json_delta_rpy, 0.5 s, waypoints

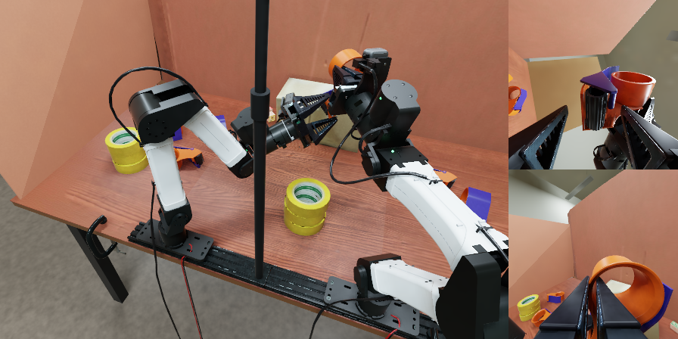R 268 -66 432, 77 59 25, 62 -78 -7, 9. L 277 -55 335, 49 -76 42, -27 33 90, 71. Camera -396 -123 733, 70 26 -67, 35 -94 0

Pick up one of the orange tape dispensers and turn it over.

{"right": {"rotation": {"roll": 0.6, "pitch": 0.5, "yaw": 0.2}, "grip": 0.00}, "left": {"position": {"x": 3.2, "y": -3.2, "z": 7.5}, "rotation": {"roll": -0.4, "pitch": -1.0, "yaw": 0.6}, "grip": 0.70}}
